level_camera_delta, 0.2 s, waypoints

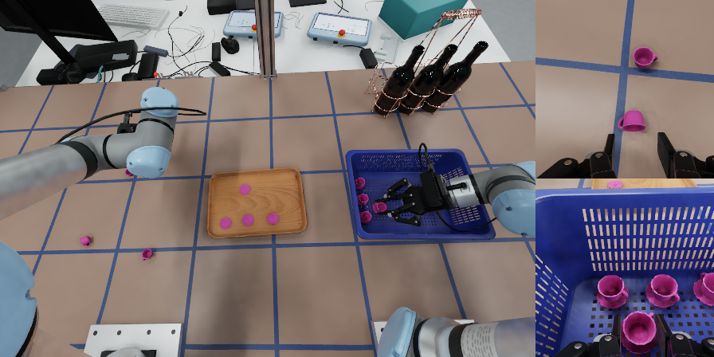R 314 671 196, -74 68 0, 1 0 100, 35. L -402 643 340, -47 88 -6, -13 -1 99, 43. Camera 697, -4 91 41, 100 5 0

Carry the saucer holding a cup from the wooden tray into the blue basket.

R500504501500500500490 L489520499500501500503
